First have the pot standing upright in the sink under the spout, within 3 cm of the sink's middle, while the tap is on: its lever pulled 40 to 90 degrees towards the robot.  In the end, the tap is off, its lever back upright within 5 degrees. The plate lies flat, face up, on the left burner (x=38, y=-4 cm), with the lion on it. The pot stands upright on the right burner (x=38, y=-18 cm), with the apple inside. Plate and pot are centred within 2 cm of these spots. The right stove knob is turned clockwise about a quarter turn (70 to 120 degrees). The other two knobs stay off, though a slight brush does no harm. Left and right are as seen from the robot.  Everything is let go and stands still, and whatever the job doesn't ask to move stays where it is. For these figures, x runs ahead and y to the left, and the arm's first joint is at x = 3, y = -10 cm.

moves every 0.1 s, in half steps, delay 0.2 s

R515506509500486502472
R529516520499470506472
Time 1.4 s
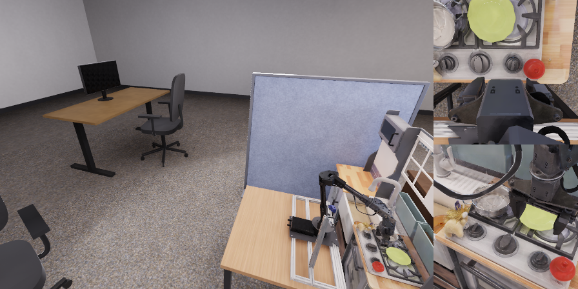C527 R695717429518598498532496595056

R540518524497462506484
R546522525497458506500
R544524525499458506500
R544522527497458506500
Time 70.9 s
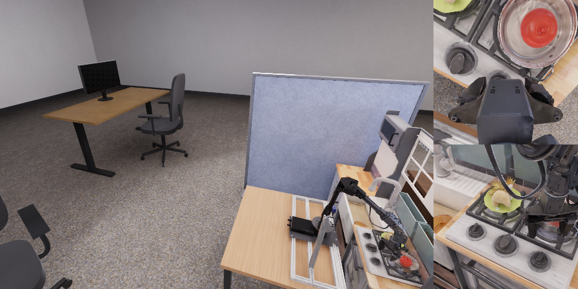C527 R702736424501600500474501596052

R488532498
R493528497
R493526497
R493522497
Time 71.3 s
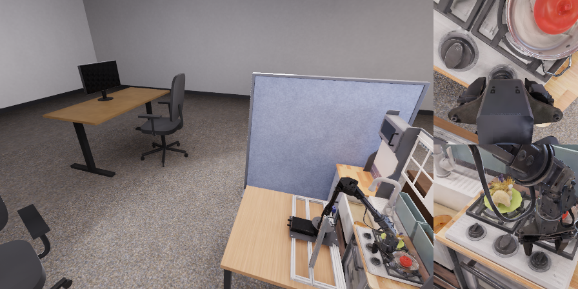C527 R698742424503600498473502596052

R494518497
R494516497
R494516497
R494514497
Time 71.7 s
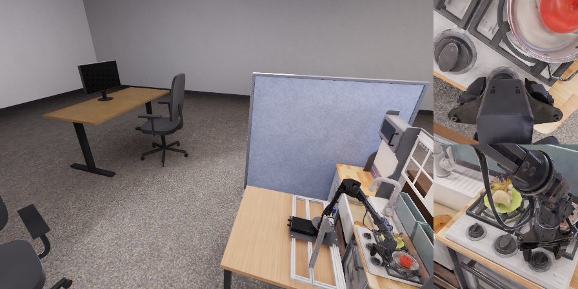C527 R698746424503600498473502596052

R494512497
R497506495
R497502495
R497502495
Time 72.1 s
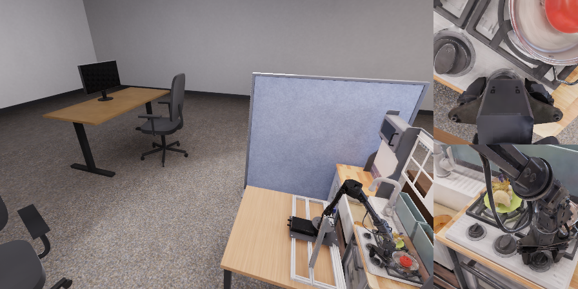C527 R698749425502600498473502596052

R497502495
R497500495
R497500495
R497502495
R496502497
R496502497
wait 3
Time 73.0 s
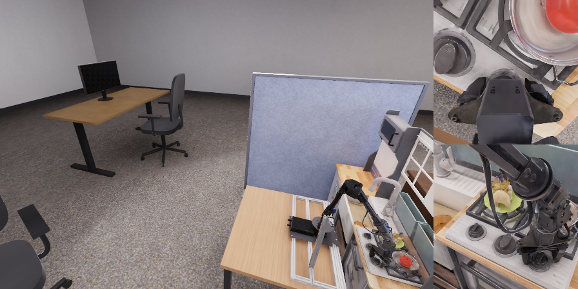C527 R698749425503600499473502596052

hold
R500500498500498500460
R498500500500498500460
R500500498500500500460
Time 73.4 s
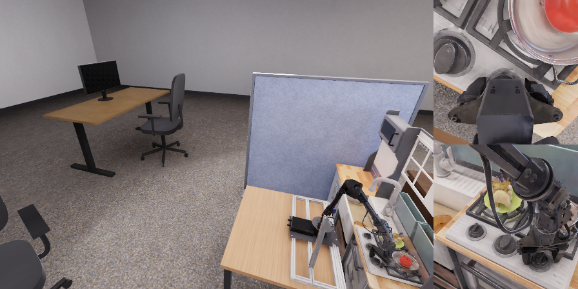C527 R698749425503600499473502596046

R501500494498500500465
R501500494498500500465
R501500496498500500465
R500500498498528500490
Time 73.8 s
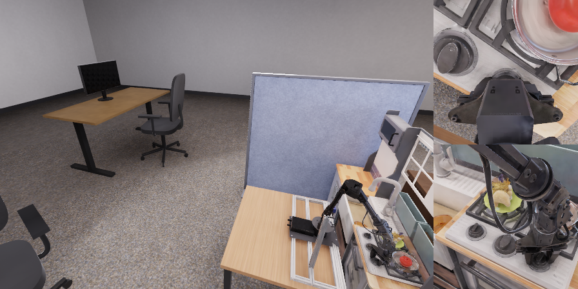C527 R697749425502600500473500596036

R501500496498556500490
R501500496498586500490
R501500496500600500490
R500500498500604500490
R498500500500606500490
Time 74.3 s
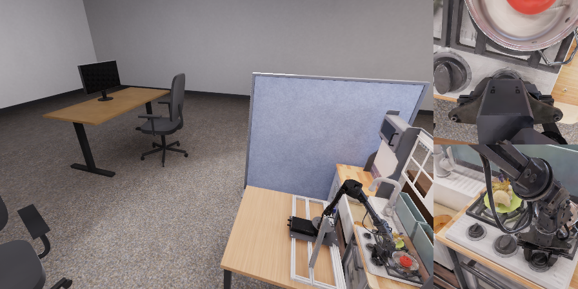C527 R698749425502600499518500598036

R498502500502606500490
R500502500502604500490
R500500502502588500490
R502500502502574500490
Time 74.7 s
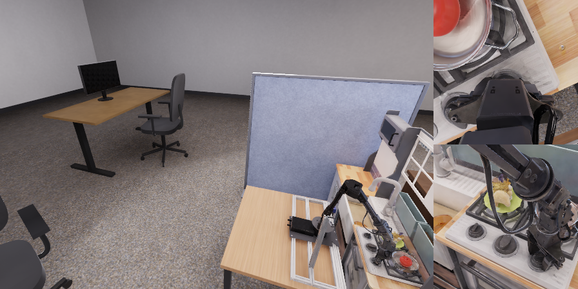C527 R697749424502600498581500559036

R500500502502542500490
R501500504502512500490
R501502504
hold
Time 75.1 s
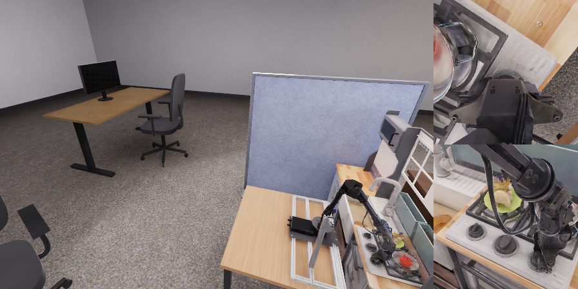C527 R697749424502600497597499522036

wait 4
R501500504502502500515
R502500502502504500515
R502500502502504500513
R503500505
R505500507
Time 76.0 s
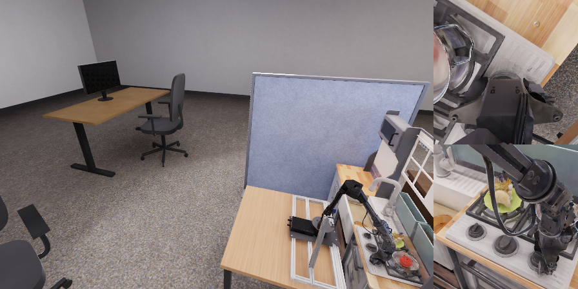C527 R696749423501600498598499521048

R505500505
R505500505
R505478505
R503458507
R495430495
R492408480
R483406462
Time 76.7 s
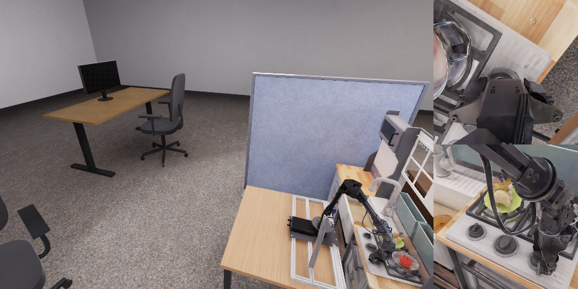C527 R695746424500600499598500520049

R475412452
R469416447
R469416447
R483446470
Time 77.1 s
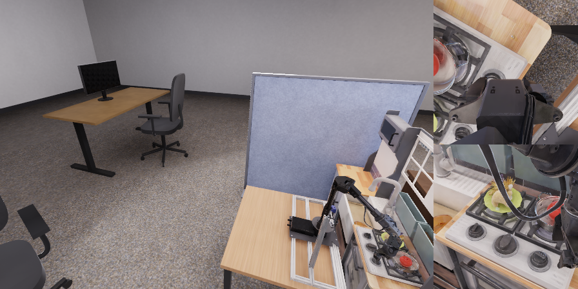C527 R691730415500600499598500519049

R495476493
R502490509
R502490509
R502490509
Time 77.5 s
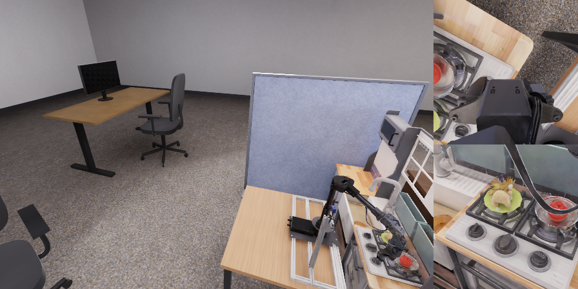C527 R687723409501600498598499517049

R502490509
R503492507
R503494505
R502498502
hold
